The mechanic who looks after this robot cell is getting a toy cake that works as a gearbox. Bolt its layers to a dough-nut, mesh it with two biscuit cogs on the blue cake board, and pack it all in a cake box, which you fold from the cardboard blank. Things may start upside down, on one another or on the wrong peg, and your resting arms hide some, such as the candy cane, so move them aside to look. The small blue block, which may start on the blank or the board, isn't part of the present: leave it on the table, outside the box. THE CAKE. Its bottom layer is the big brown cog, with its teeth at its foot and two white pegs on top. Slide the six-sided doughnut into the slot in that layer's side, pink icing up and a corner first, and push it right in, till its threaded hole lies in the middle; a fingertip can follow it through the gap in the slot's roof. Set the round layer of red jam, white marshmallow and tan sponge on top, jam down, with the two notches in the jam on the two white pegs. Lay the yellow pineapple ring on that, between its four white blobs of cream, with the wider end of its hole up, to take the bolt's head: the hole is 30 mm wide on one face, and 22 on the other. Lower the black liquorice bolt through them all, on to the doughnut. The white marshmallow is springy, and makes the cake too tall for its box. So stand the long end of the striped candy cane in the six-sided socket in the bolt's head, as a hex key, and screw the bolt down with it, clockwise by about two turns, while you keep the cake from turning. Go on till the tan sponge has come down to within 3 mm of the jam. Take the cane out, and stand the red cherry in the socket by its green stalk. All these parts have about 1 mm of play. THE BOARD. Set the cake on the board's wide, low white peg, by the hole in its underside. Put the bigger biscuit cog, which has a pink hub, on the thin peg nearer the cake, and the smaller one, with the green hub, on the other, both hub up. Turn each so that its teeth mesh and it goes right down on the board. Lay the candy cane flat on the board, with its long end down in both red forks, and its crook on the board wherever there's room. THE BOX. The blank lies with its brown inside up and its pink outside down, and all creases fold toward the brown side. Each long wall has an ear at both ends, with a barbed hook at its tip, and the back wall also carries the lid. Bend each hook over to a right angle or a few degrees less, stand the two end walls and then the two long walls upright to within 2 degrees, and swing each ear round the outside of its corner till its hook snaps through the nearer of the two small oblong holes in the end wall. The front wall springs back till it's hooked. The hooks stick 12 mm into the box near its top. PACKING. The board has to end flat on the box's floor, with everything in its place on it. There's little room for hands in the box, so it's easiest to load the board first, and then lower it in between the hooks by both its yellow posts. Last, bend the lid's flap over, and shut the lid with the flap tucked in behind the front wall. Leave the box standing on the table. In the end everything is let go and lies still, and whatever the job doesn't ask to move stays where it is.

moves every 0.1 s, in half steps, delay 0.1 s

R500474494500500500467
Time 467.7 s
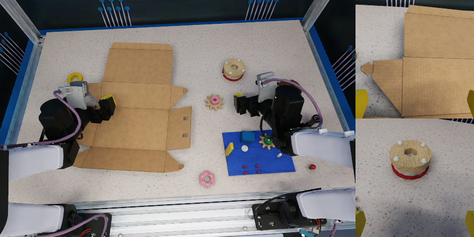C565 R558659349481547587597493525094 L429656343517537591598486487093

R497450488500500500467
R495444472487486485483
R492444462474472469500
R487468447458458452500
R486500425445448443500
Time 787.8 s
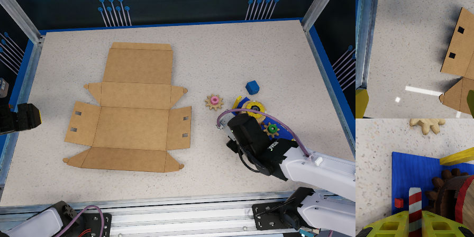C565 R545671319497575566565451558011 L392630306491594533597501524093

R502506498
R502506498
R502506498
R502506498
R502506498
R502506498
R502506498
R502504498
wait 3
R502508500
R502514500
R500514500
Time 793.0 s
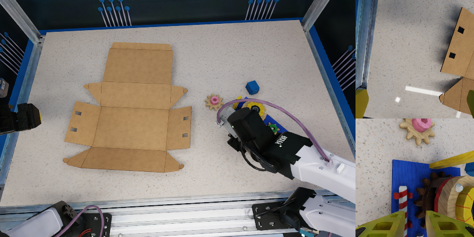C565 R543661317497577564564452560019 L392630306491594533597501524093

R589406479478542505500
R637444467464566508500
R658466454456576510500
R653474440453580514500
R639476433455578518500
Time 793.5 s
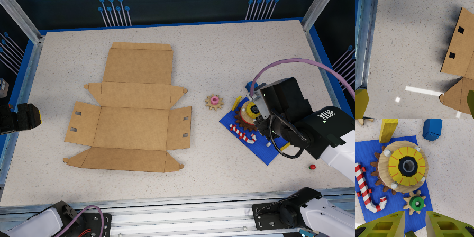C565 R565644317515585550584462539019 L392630306491594533597501524093

R616484422459578526500
R598494415462578534500
R577502404468580540500
R563502401472582543500
R547508403474582543500
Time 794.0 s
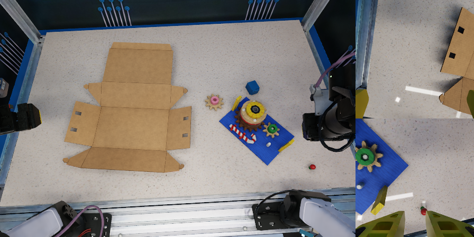C565 R592644303519597518598482491019 L392630306491594533597501524093

R537512410476582545500
R523540433484558533500
R512566451491534522500
R495580474497512514500
R496578496502502506500
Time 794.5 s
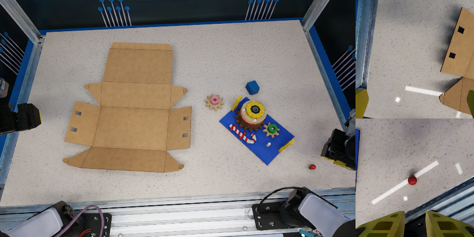C565 R601651288503600499586497450019 L392630306491594533597501524093

R503552514508498500500
R507536520510498495500
R509524520510498495500
R505524516506498498500
R503516512
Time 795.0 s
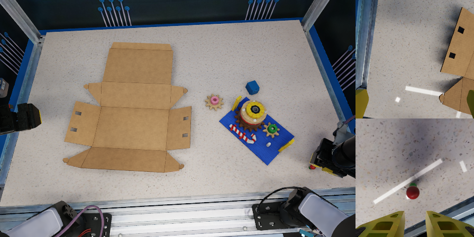C565 R600664286500600498586499448019 L392630306491594533597501524093

R501506510
R500498508
R498496506
R496496504
R496496502
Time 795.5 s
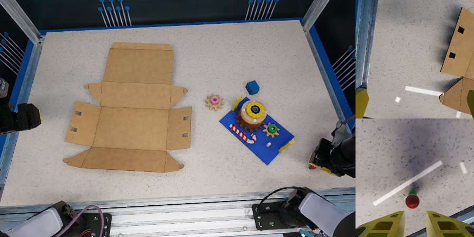C565 R601666287501600499586499448019 L392630306491594533597501524093

R496496502
R496496502
R496496502502498500526
R496496502502498500526
R496496502502498500515
R496496502
R496496502
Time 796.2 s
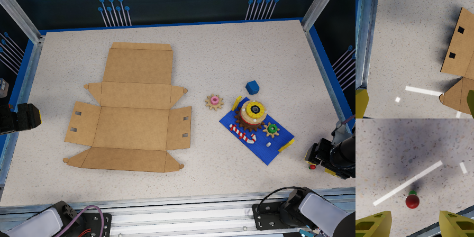C565 R601666287500600499586499448045 L392630306491594533597501524093

R498496502
R498496502
hold
hold
hold
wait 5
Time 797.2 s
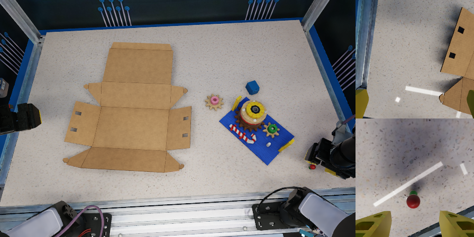C565 R601666288501600500586499448045 L392630306491594533597501524093

R498510500
R496520500
R494526500
R498520502
R502518506
R504518508
R502522506
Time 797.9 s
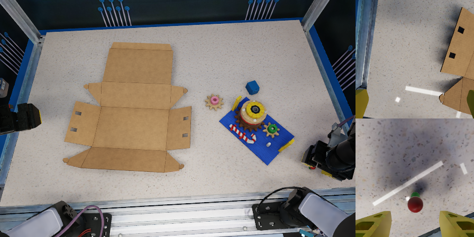C565 R599669287500600499586500449045 L392630306491594533597501524093

R502524506
R502524506
R502518506
R502512506
R502508504
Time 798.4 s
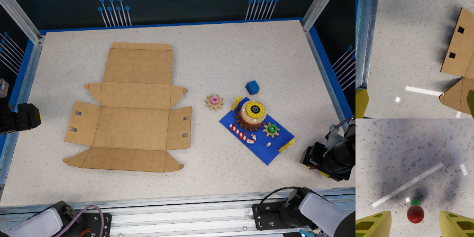C565 R600672287501600500586499450045 L392630306491594533597501524093

R502508502
R500508502
R500508502
R500508500
R500508500
R500508500
R500508502
R500508500
R500508500
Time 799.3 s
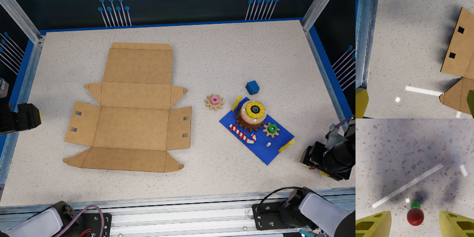C565 R600672287501600501586499450045 L392630306491594533597501524093

R500506500
R500506500
R500506502
R500506500498502502495
R500506500498502502495
R500504500498502502494
R500504500498502500494
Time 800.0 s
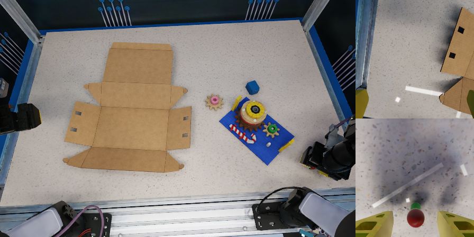C565 R600672287501600500586500450040 L392630306491594533597501524093

R500504500500502500494
R500504500498502500494
R500504500498502500494
R500504502500502500494
R502504502500502500494
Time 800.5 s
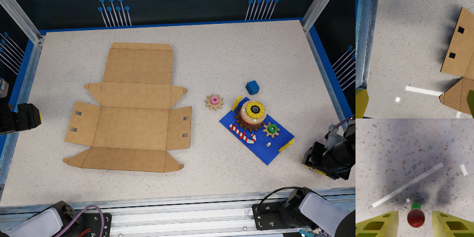C565 R600672287501600500586500450030 L392630306491594533597501524093

R502504500500502500494
R500504500498502500494
R500504500498502500494
R500502500498502500494
R500502500498502500494
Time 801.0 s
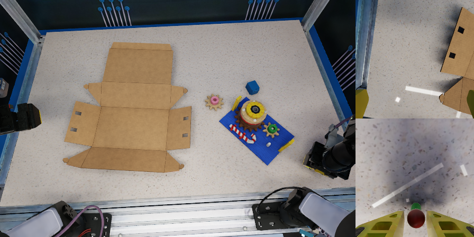C565 R600672287501600500586500450020 L392630306491594533597501524093

R500504500498502502494
R502504500498502500494
R502502500498502500494
R500502500498502500495
R502502500498502500507
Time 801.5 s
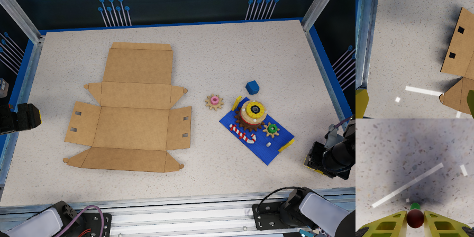C565 R600672287501600500586500450015 L392630306491594533597501524093

hold
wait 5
R500474500
R500446500
R500402500
R500370498
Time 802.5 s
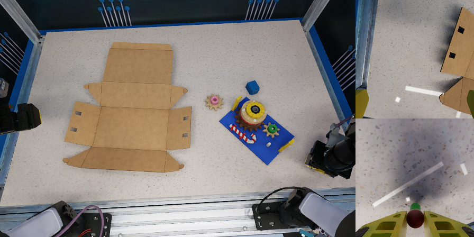C565 R600669288500600500586500449015 L392630306491594533597501524093

R490358493
R477362483494502504500
R450388499490486506500
R427406518488472507500
R402436549488456507500
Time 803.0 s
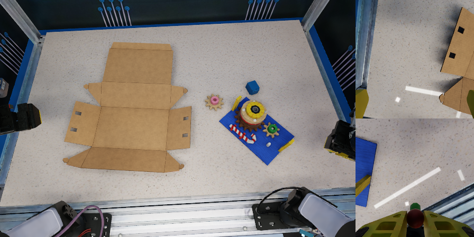C565 R599644294503600505589499454015 L392630306491594533597501524093

R393456569488452505500
R390476584490450503500
R394482591494452500500
R399494597498452500500
R399502603502450500500
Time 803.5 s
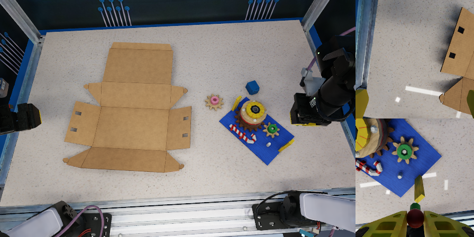C565 R576638312500600499600500494015 L392630306491594533597501524093

R405514603504450500500
R407522605508448500500
R440532575508462502500
R470540548508478502500
R493532524508490502500
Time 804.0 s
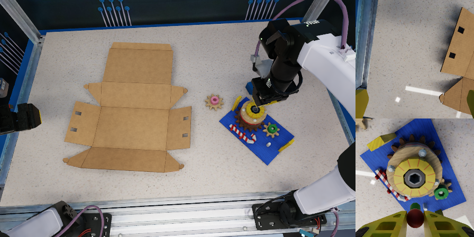C565 R558644328501600497597500523015 L392630306491594533597501524093

R499530514506494500500
R501526510
R503524510
R504518508
R504510508
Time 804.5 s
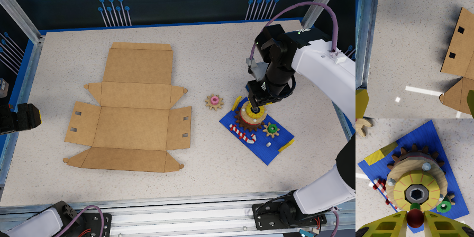C565 R557649330500600500597500525015 L392630306491594533597501524093

R504506506
R504504506
R504504504
R506504502
R506504504
R506504502
R504504502
R504504502
R506504502
R506504504
R506504504
R504504502
R504504502
R504504502
R506504502
R506504504
R504504502
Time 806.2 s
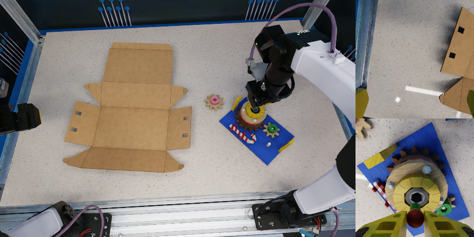C565 R557650330500600501597500526015 L392630306491594533597501524093

R504504502
R504504502
R504504502
R504504502
R504504502
R504504502
R504512500
R504518498
R504524496
R502522496
R502514500
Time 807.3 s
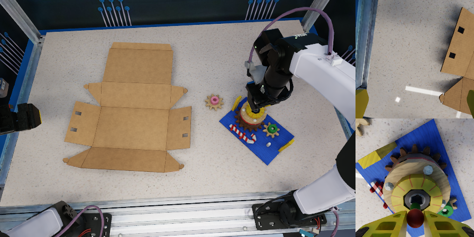C565 R557653330500600500596500527015 L392630306491594533597501524093

R500506502
R500500504
hold
hold
hold
